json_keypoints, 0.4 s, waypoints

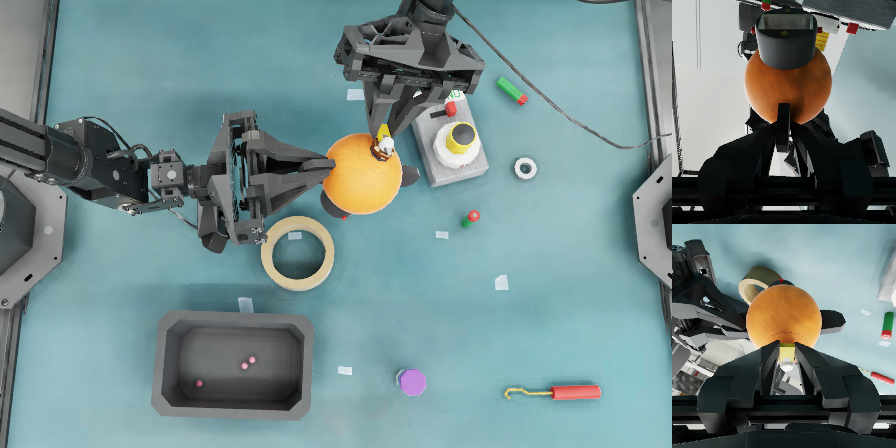R 91 -30 168, -52 30 -80, 8 -91 -40, 13. L 45 47 144, 10 -99 -2, 97 10 -22, 10. Camera -151 35 781, 20 -2 -98, 0 -100 2
{"right": {"points": [153.7, -66.1, 263.5, 90.1, -14.8, 174.1, 92.7, -44.7, 161.1]}, "left": {"points": [32.5, 166.9, 145.5, 59.2, 49.0, 140.4, 30.4, 46.0, 147.0]}}

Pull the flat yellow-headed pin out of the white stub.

{"right": {"points": [177.1, -62.3, 260.7, 115.0, -15.0, 169.0, 116.3, -33.3, 160.9]}, "left": {"points": [31.7, 166.9, 145.0, 51.7, 48.2, 141.4, 32.3, 46.5, 145.9]}}
